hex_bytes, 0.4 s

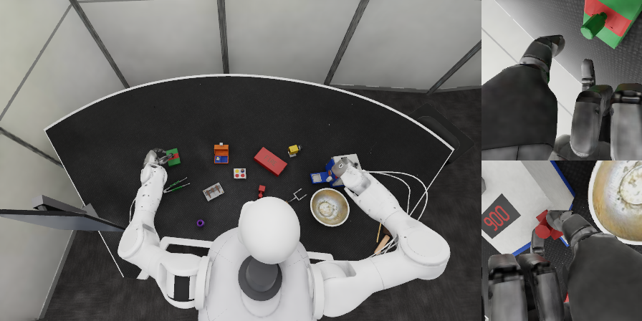R 483 1137 416, 48 87 14, 30 -1 -95, 15, tips -48 -85 193, -47 -107 193, -28 -79 95, -8 -80 88, 11 -86 81. L -389 1212 562, 47 71 53, -87 26 43, 31, tips -50 79 191, -49 120 192, -26 85 90, -5 87 85, 13 92 75. Camera 1293, 0 92 40, 100 0 0

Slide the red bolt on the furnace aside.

7F188D7F68007FD7FEF82800800800800800800800800800800800800800800800800800800800800800A54800800800800800800800800800800800800800800800
